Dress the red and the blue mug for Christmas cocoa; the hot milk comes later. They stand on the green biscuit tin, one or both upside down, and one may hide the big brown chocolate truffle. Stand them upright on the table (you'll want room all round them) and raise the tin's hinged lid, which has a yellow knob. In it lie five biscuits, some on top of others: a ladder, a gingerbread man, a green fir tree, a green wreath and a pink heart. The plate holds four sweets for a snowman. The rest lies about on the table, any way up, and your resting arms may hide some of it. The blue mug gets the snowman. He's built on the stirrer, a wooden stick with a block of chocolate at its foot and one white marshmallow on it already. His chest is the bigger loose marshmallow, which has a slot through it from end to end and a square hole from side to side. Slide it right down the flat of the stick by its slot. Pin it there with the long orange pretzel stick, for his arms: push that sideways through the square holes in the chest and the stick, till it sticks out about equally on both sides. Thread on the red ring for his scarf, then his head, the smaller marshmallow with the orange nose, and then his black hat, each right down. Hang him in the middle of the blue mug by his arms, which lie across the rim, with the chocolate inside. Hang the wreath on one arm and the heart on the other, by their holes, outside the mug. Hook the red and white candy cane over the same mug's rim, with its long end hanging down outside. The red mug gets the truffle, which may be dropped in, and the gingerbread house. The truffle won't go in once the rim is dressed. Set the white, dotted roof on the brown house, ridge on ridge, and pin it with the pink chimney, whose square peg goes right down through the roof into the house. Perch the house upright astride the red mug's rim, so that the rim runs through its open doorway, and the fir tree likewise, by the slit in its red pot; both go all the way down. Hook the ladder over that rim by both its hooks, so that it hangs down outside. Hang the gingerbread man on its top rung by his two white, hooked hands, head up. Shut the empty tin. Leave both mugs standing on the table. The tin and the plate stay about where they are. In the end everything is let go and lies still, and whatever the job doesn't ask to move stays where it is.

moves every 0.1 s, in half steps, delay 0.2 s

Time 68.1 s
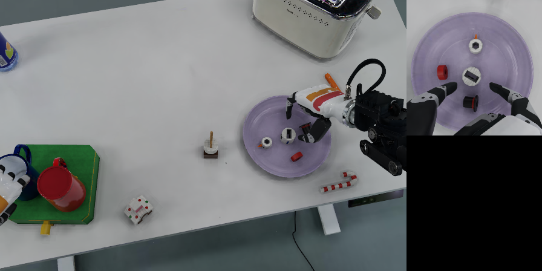C568 R548723344465592482457501590046e591631282 L414692296497597525551480584033e387623203

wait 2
R496516497
R495528495
R495530495
R494522497500498500500
R494516499
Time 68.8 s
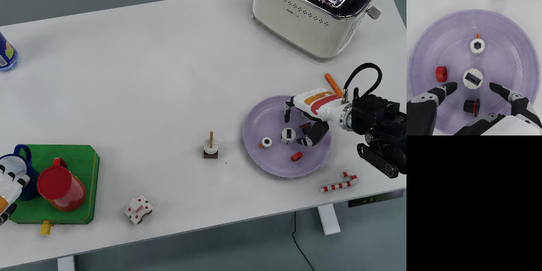C568 R548726343466592482457502590046e590633283 L414692296497597525551480584033e387623203

R496510499
R496510499500500500492
R496510501500500500492
R496512501
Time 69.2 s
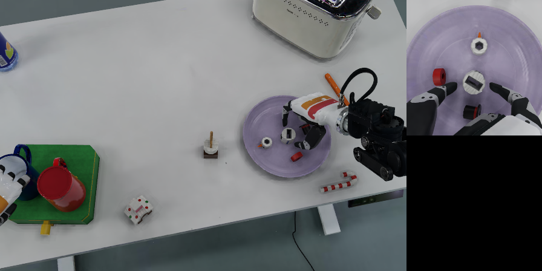C568 R547730343466592481456502590046e589636283 L414692296497597525551480584033e387623203

R496512501
R496506499500500502492
R496500499500500502492
R498498502502500500465
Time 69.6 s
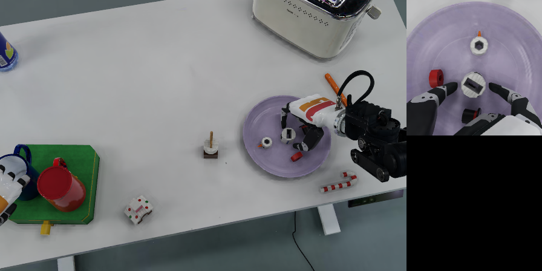C568 R547732342467592481456502590041e589638283 L414692296497597525551480584033e387623203

R500498502502500500469
R500500502500500500475
R502498502500500500475
R500498502500500500475
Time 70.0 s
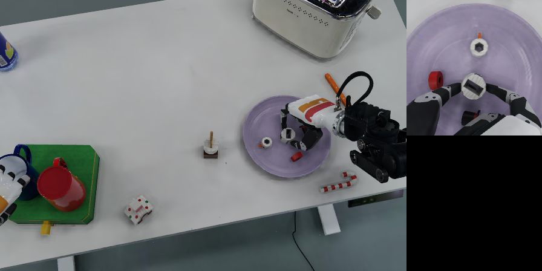C568 R546732342466592481456502590030e588638283 L414692296497597525551480584033e387623203

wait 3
R498474500
R498448500
R476430499
R449426492502498500490
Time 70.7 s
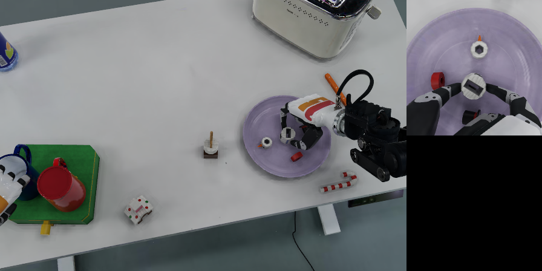C568 R546729342466592481455502589030e589635283 L414692296497597525551480584033e387623203

R431436489
R434450491502496500490
R435462487500494498490
R455474491
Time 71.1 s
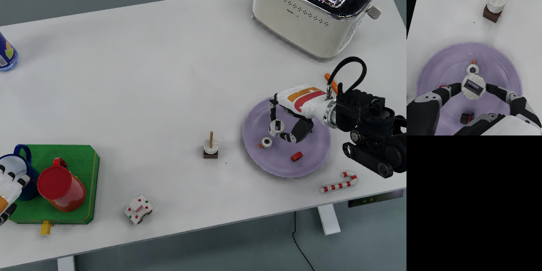C568 R536716341466592481455502589030e589626282 L414692296497597525551480584033e387623203

R454474493e494492501
R447470490500498500490e489490502
R433462487
R455474491500496500490
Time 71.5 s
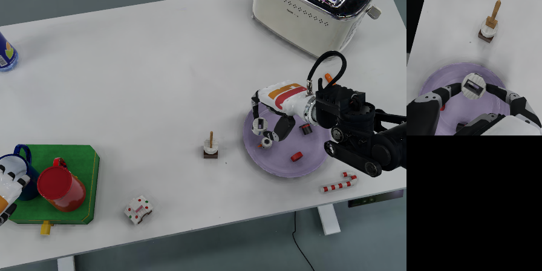C568 R526710339468593481453502588030e585622283 L414692296497597525551480584033e387623203

R455474491
R453474491500496498490
R447470490
R459476492
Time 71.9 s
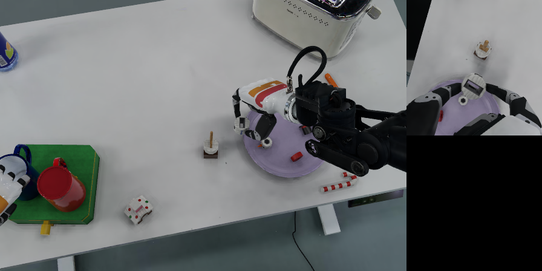C568 R516705337468593480451502587030e582619283 L414692296497597525551480584033e387623203

R471484494
R474492495502498500490
R478498496
R480500496
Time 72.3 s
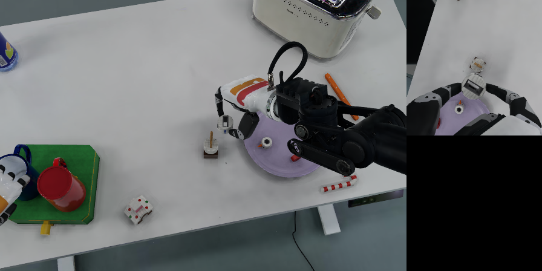C568 R509700336468593480450502586030e578617284 L414692296497597525551480584033e387623203

R482500497500498500490
R484498499
R484498499
R484498497
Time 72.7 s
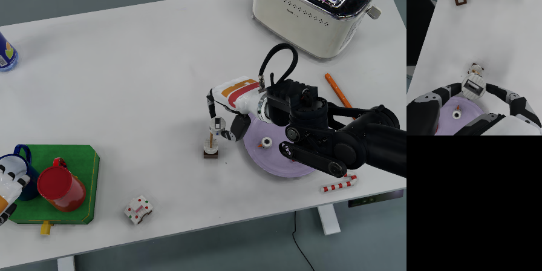C568 R505700335468593480449501586030e575618284 L414692296497597525551480584033e387623203

R488500498
R494500501e502508502
hold
hold
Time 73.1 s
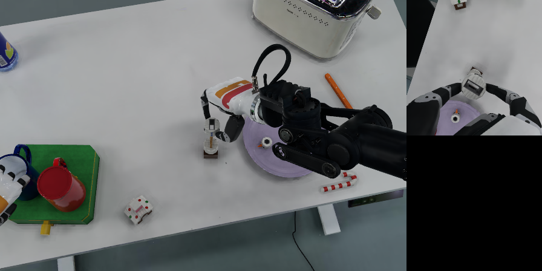C568 R502700334468593480448501586030e574618285 L414692296497597525551480584033e387623203

R506502503
R504500503
R504500503
hold
hold
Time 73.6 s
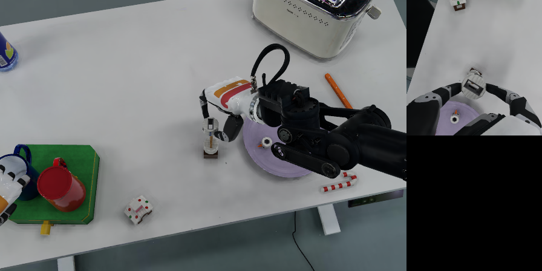C568 R502700334468593480448501586030e574619285 L414692296497597525551480584033e387623203

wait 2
R500506498
R501512496500498500490
R501518496
R499522496
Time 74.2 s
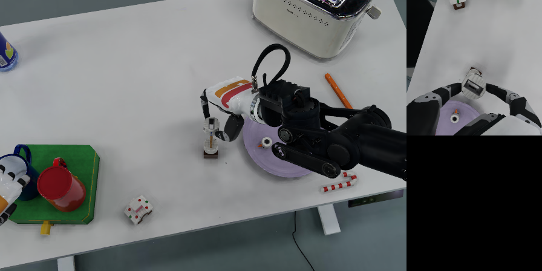C568 R502701335468593480449501586030e574619285 L414692296497597525551480584033e387623203

R498524498
R496524497
R496524497
R497524495
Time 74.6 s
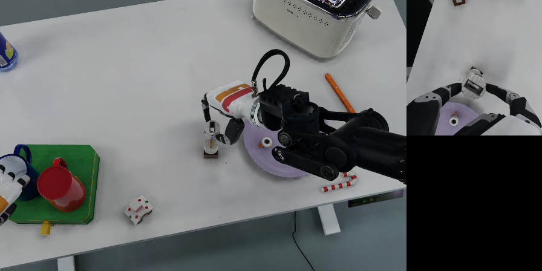C568 R503705334468593480448501586030e574621286 L414692296497597525551480584033e387623203

R499524496
R496524497
R496522497
R496522497
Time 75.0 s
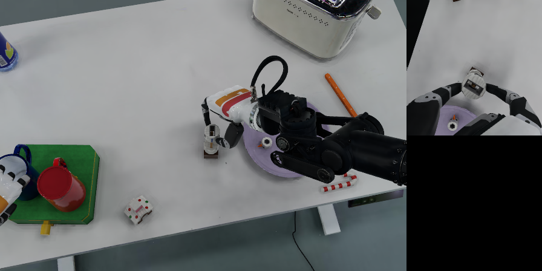C568 R503709334468593480448501586030e573624286 L414692296497597525551480584033e387623203

R496524497
R496524497
R496524497
R498520498
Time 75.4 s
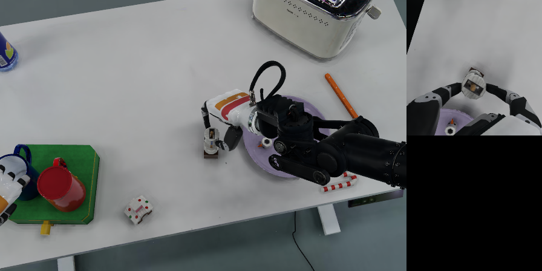C568 R503713334468593480448501586030e572627287 L414692296497597525551480584033e387623203

R498516498
R496514497
R496514497
R496516497
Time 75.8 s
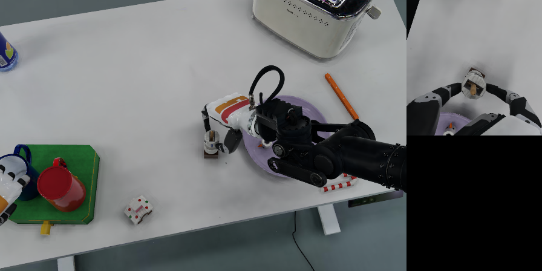C568 R503717334469593480448501586030e571629287 L414692296497597525551480584033e387623203

R496512497
R496510497
R496506497
R496502497
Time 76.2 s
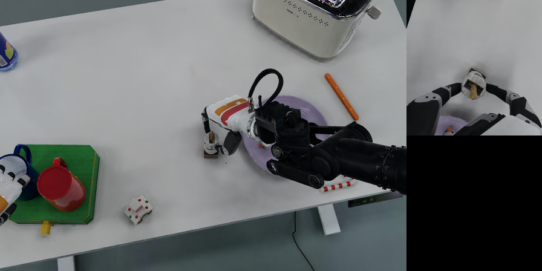C568 R503720334469593480448501586030e571631288 L414692296497597525551480584033e387623203

R496500497502498500521
R496500497500498500521
R497500495500500500518
R496500497500500500506
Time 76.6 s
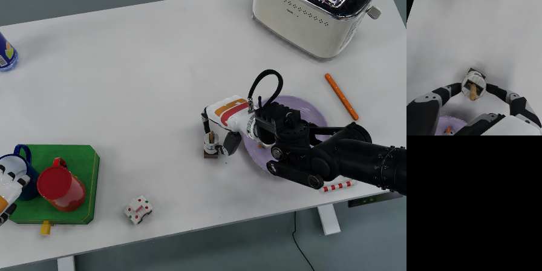C568 R503720334469593480448501585034e571632288 L414692296497597525551480584033e387623203

hold
hold
hold
hold
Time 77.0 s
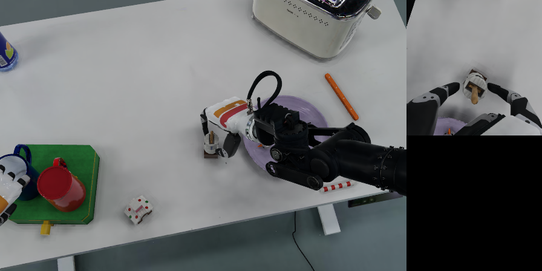C568 R502720334469593480448501585039e571631288 L414692296497597525551480584033e387623203

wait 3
R504486503500500500507
R505470505500500500507
R520448512500506500506
R530434514502510502505
R551458520502524502500
R566490519500534502500
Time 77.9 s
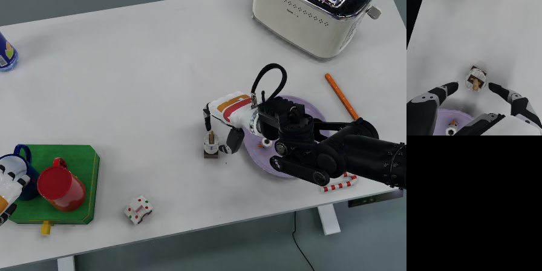C568 R505713335469593480450501586043e573627287 L414692296497597525551480584033e387623203

R545504509498522502500
R547510509498524502500
R560514514500534502500
R545512509500522500500
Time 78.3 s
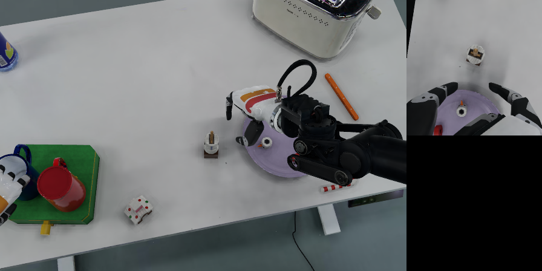C568 R514710338464592486466501594044e580624285 L414692296497597525551480584033e387623203

R540512506498520500496e525512495
R551510512498528502500e528512493
R568514515498536502500
R570514516500538502500
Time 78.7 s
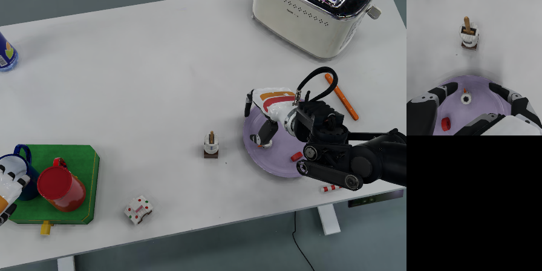C568 R524712341462592493484501599044e584625284 L414692296497597525551480584033e387623203

R544512506500522502500
R542512506498520500500
R551512510498528502500
R566514515500536502500
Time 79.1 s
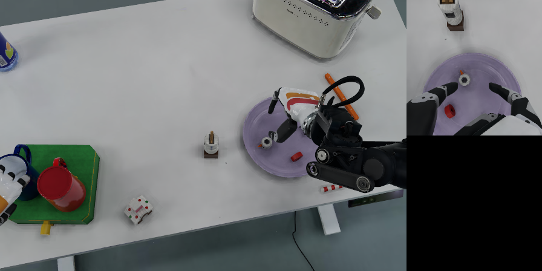C568 R535714343460592501504501600044e588627283 L414692296497597525551480584034e387623203

R570514516500538502500e507502497
R545510509498522502500e498494500
R540506512500518500494
R548506515500526500494
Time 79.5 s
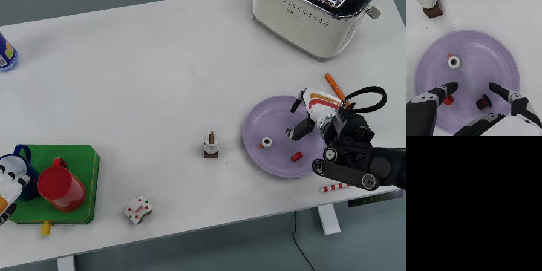C568 R546717346460591509527503596044e590628282 L414692296497597525551480584034e387623203

R566514517500536500500
R570514518500538502500
R545510509500524502500
R543508510500522500500e491496504
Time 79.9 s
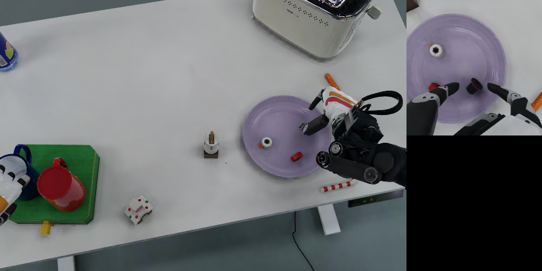C568 R557719349462591517545503589040e590628282 L414692296497597525551480584034e387623203

R553510512500528502500e487498506
R563510521500532500500
R566512519500536500500
R564514517500536500500
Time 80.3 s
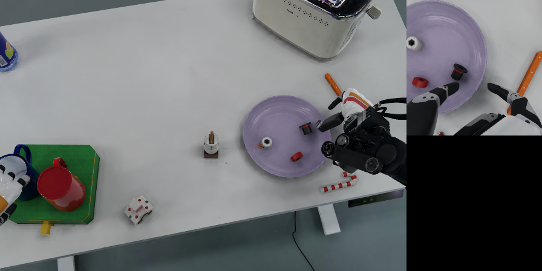C568 R567721351465591523562504579040e590629283 L414692296497597525551480584034e387623203

R553512512500530502500
R543510510500524502500e482504507
R526508505500512500500e478494508
R517504509500506498494
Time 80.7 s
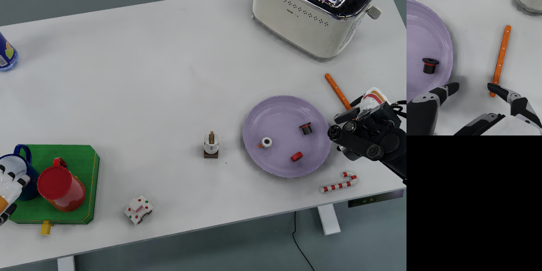C568 R579723354470590530578505562040e589632283 L414692296497597525551480584034e387623203

R517508509500510500494
R519512506500512500500
R514514503500508500500
R514512503500508500500e476500508
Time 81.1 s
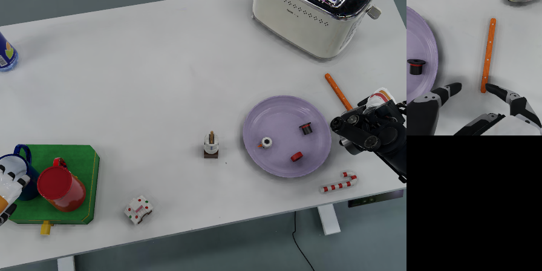C568 R583725356473590533583505556033e586632284 L414692296497597525551480584034e387623203

R512510502498508502500e474498509
R511504508500504498500
R511504508500506500500
R508508502
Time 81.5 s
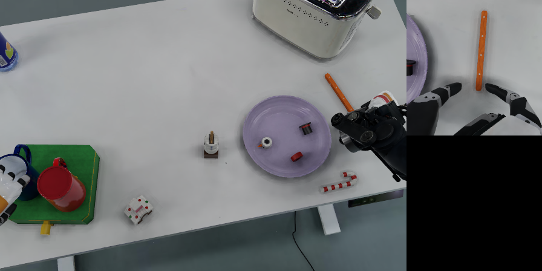C568 R586727356474590534586506551033e582633285 L414692296497597525551480584034e387623203

R504504499
R501504496e489496504
Re489496504
hold
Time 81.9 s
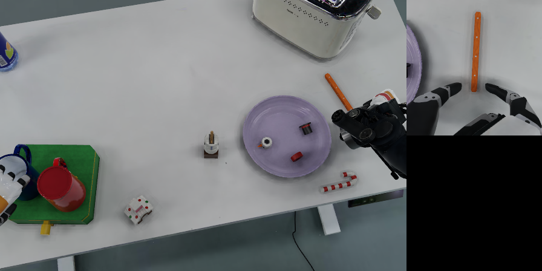C568 R587728357475590534587506549033e582634286 L414692296497597525551480584034e387623203

hold
hold
hold
hold
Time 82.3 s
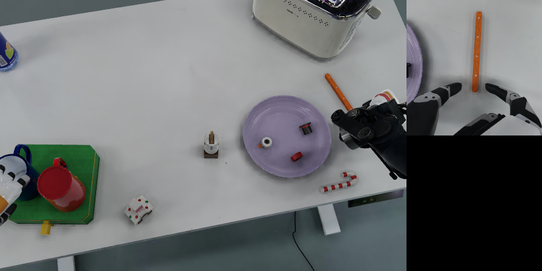C568 R587728357474590534587506550033e581634286 L414692296497597525551480584034e387623203

hold
hold
hold
R497514506
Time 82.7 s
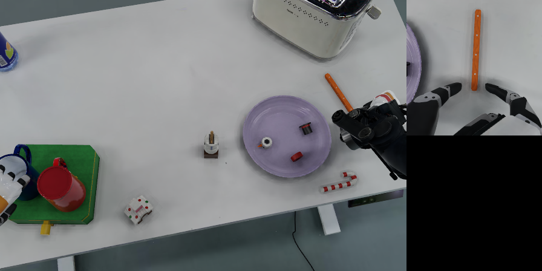C568 R587728357475591534587506549033e580634286 L414692296497597525551480584034e387623203

R497526507502502500500
R495532505
R495526503
R498518502e477514504
R498516502500502500489e475512503
